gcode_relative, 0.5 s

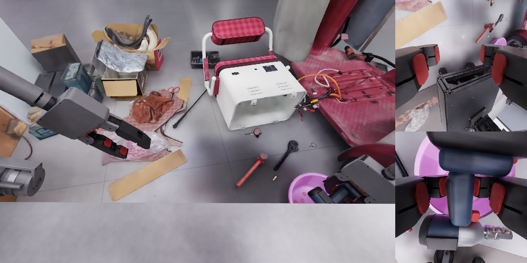R 359 -679 195, -1 -1 -100, -84 -54 1, 3. L 462 242 482, 0 -55 -84, 0 -84 55, 106. Base. Camera 139 0 1066, 57 0 -82, 0 -100 0

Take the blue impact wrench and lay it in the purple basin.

T1 G91 G1 X3.1 Y4.2 Z-46.5 A0.0 B0.2 C0.3 S0.0
